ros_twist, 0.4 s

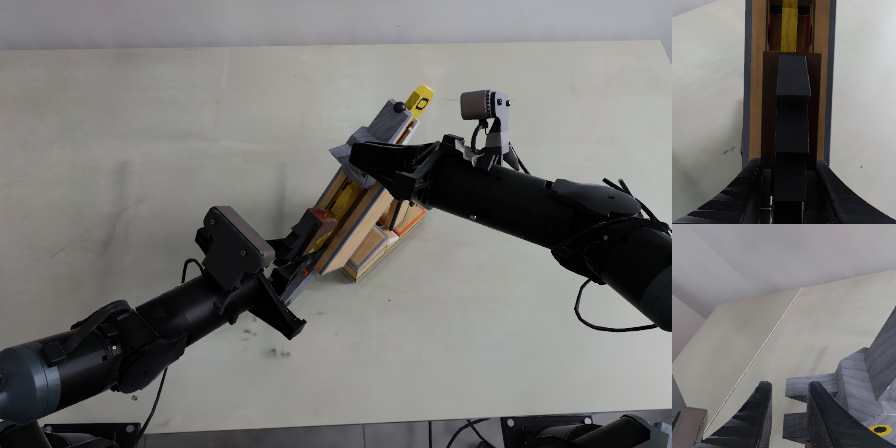R 287 -50 299, 49 84 -21, 54 -49 -68, 18. L 229 39 165, 60 -62 -50, -72 -69 0, 27. Camera 4 0 717, 44 -3 -90, -2 -100 2

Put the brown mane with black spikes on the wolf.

right_twist: {linear: {x: 0.001, y: 0.000, z: 0.001}, angular: {x: 0.01, y: 0.01, z: -0.01}}
right_gripper: {position: 0.017}
left_twist: {linear: {x: 0.008, y: -0.007, z: -0.008}, angular: {x: -0.03, y: -0.01, z: 0.02}}
left_gripper: {position: 0.000}
